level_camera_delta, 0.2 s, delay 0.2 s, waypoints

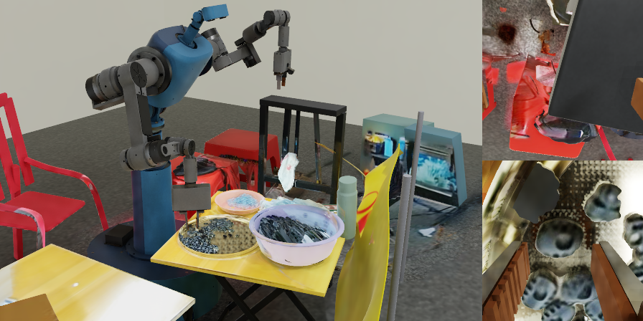R -177 871 1703, 1 100 -6, 99 0 13, 29. L 178 485 2307, -2 100 0, -34 -1 -94, 68. Camera 895, 0 34 94, 100 0 0

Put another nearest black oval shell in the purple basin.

R500507500501500500499 L500500500500500500500
